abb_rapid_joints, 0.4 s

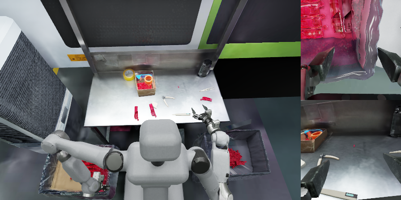R joints -99 63 74 135 40 -34 -26, 417 -325 172, 92 28 -27, 29 -96 0, 88. L joints 135 18 15 -126 -78 -32 -31, -104 392 -164, 1 -4 -100, -9 -100 4, 69. Camera -154 38 1262, 50 -1 -86, -1 -100 0
T_ROB_R: MoveAbsJ [-98.7,63.4,74.0,135.0,39.5,-34.2,-25.7], vmax, fine, tool0;
T_ROB_R: g_MoveTo 88.2;
T_ROB_L: MoveAbsJ [135.0,17.8,15.3,-125.7,-77.8,-32.2,-30.5], vmax, fine, tool0;
T_ROB_L: g_MoveTo 69.0;

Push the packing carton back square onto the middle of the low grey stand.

T_ROB_L: MoveAbsJ [135.3,18.3,16.0,-128.2,-76.2,-31.9,-35.3], vmax, fine, tool0;
T_ROB_L: g_MoveTo 66.0;
